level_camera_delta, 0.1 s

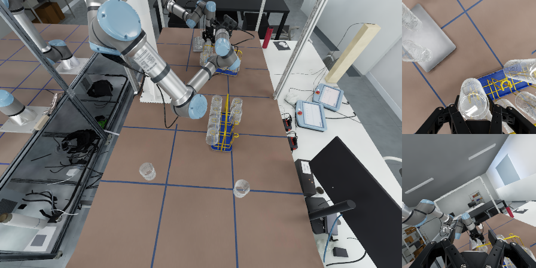R 133 478 1181, 6 0 100, 87 50 -6, 88. L 84 824 1582, 0 100 0, 78 0 -63, 71. Camera 1004, 1 82 57, 100 -1 0

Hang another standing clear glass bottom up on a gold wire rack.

R500500500500500500499 L500516502500500500469
